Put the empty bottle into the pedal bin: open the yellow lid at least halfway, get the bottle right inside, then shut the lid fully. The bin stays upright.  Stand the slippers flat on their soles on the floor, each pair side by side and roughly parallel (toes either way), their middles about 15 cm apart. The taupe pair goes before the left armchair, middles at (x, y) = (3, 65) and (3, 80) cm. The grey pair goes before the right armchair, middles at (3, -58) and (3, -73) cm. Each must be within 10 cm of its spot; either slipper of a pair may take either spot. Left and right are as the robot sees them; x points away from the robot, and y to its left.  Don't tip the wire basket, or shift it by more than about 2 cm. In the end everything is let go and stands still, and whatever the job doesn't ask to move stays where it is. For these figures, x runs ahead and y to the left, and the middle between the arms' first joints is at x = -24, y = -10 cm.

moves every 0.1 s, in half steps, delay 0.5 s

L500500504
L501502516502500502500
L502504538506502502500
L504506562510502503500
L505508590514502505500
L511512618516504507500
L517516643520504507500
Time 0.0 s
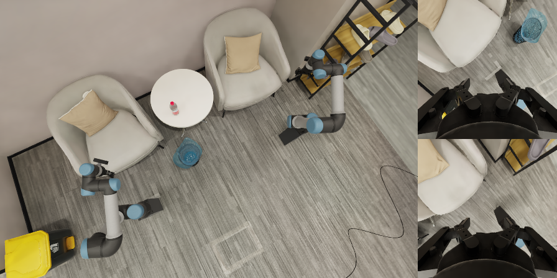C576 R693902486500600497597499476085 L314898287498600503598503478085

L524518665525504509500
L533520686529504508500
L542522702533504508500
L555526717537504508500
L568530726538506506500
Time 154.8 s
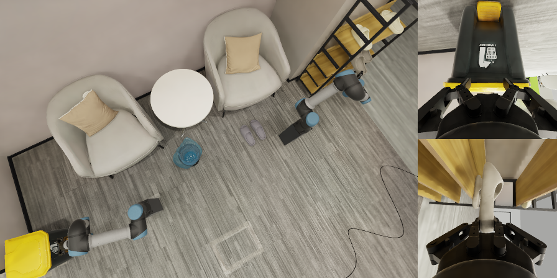C576 R868962536563507577500400509027 L165999132413542474529500404081

R357368318468532506490
R379402359474524504490
R364416362474524506490
R348430367472524508490
R327440362470526508490
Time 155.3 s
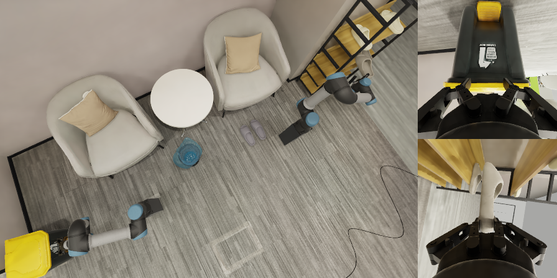C576 R860938513573517566503402521027 L165999132413542474529500404081

R310454363469526510490
R304470371471526510490
R307486385471524512490
R318500403475520512490
R335510420477518511490
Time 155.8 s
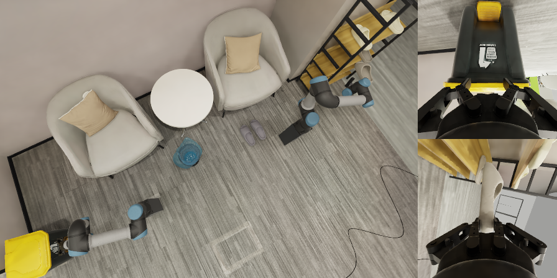C576 R840921490581527552510407534027 L165999132413542474529500404081

R358516436481514509490
R387518451484512507490
R418516467488508505490
R449512479492506504490
R471508488494504502490
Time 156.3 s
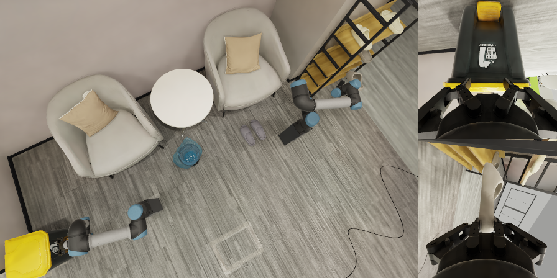C576 R812916472585538536519413546027 L165999132413542474529500404081

R486504493
R494502496
hold
hold
hold
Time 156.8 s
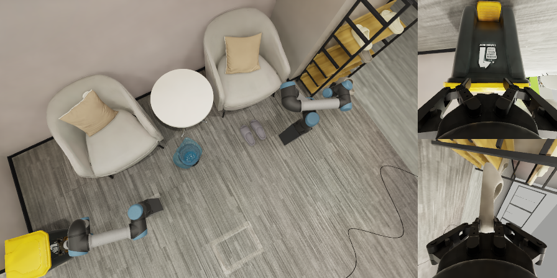C576 R795918465585544529525418551027 L165999132413542474529500404081

R498500506502498502490
R493502518502492502490
R482502537504484504490
R466502562506474506490
R445504587508462508490
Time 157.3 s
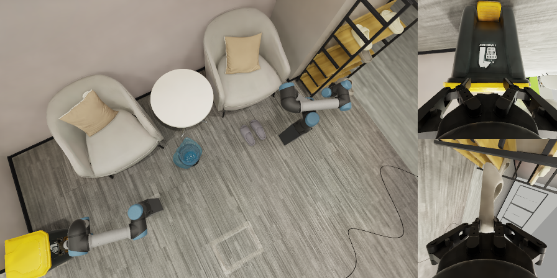C576 R794918464585544527526419552027 L165999132413542474529500404081

R424504611511452509490
R398504630513442513490
R370506644513432515490
R343506652515424519490
R311508654513416523490
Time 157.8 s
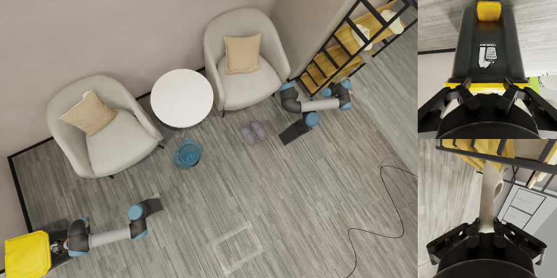C576 R792919468583545532524418553027 L165999132413542474529500404081

R280508647514410525490
R322506611509430519490
R301506598507428522490
R277506583505424524490
R238508572504414528490
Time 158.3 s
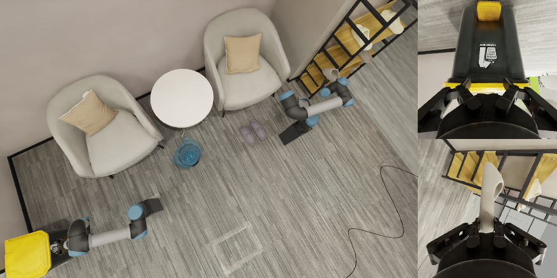C576 R776920487565548559514416553027 L165999132413542474529500404081

R287506551503430524490
R263506532502424526490
R246506507498422526490
R214508483496414528490
R272506480495430522490
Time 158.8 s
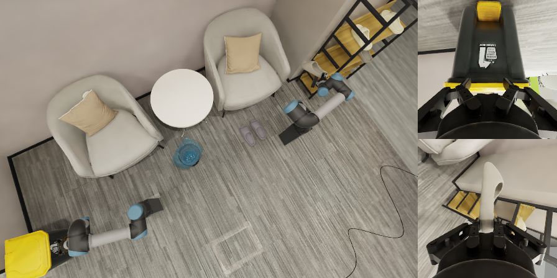C576 R745921505530550581502415552027 L165999132413542474529500404081

R261506456493428524490
R259506430491426525490
R246508405487420525490
R301506418489436519490
R304506400487436519490
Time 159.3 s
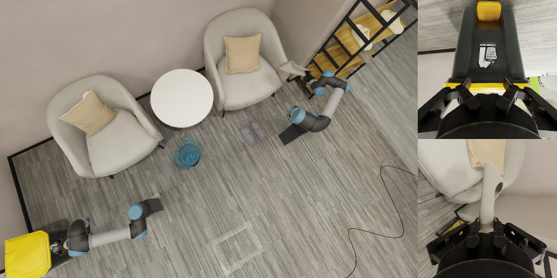C576 R707923509488552585492415551027 L165999132413542474529500404081

R315506385487438517490
R316506369485436517490
R325504358485438517490
R343504361485442515490
R370504372487450513490
